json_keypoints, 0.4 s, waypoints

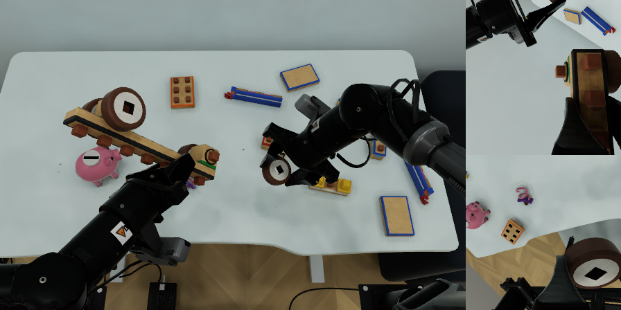R 235 -82 248, -7 44 -90, -46 -81 -36, 51. L 193 80 372, 78 -50 -38, 15 73 -67, 31. Camera -3 6 854, 40 -1 -92, 0 -100 1
{"right": {"points": [242.8, -134.9, 355.1, 251.2, -53.3, 260.5, 218.2, -111.2, 234.6]}, "left": {"points": [99.2, 140.5, 416.9, 196.3, 98.9, 354.5, 188.9, 61.6, 388.8]}}

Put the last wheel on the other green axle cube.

{"right": {"points": [228.4, -134.3, 403.2, 237.0, -52.8, 314.2, 217.7, -72.1, 300.0]}, "left": {"points": [91.4, 139.0, 426.1, 186.5, 81.7, 379.4, 182.3, 67.4, 392.7]}}
